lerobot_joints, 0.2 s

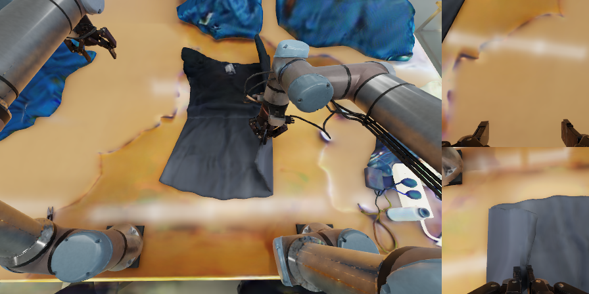R joints 97 -89 111 -93 -84 16, 354 -157 162, -35 6 -94, 16 99 0, 9. L joints 86 -69 75 -95 -90 -14, 650 442 259, 0 0 -100, -17 99 0, 87. Camera 77 1 759, 39 -1 -92, -1 -100 0
{"right_j1.pos": 96.7, "right_j2.pos": -88.7, "right_j3.pos": 111.3, "right_j4.pos": -92.6, "right_j5.pos": -84.1, "right_j6.pos": 15.7, "right_grip.pos": 11, "left_j1.pos": 85.5, "left_j2.pos": -68.6, "left_j3.pos": 74.6, "left_j4.pos": -95.2, "left_j5.pos": -90.2, "left_j6.pos": -13.5, "left_grip.pos": 100}

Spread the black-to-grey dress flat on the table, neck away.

{"right_j1.pos": 94.0, "right_j2.pos": -91.6, "right_j3.pos": 113.3, "right_j4.pos": -93.5, "right_j5.pos": -85.7, "right_j6.pos": 13.3, "right_grip.pos": 0, "left_j1.pos": 85.5, "left_j2.pos": -68.6, "left_j3.pos": 74.6, "left_j4.pos": -95.2, "left_j5.pos": -90.2, "left_j6.pos": -13.5, "left_grip.pos": 100}
